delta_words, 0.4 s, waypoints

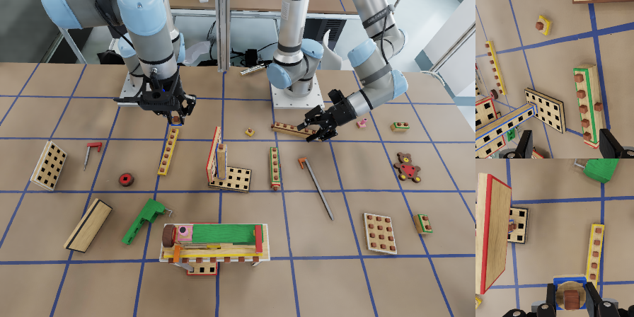R -159 518 426, 0 100 0, -100 0 -2, 31. L 267 644 478, -74 65 -16, 67 72 -19, 66. Camera 809, 4 87 50, 100 -4 0

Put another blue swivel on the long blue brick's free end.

R right 109 down 4 near 44 cw 8 close 31 L right 15 down 17 away 28 tipaway 16 ccw 15 tipright 3 close 1
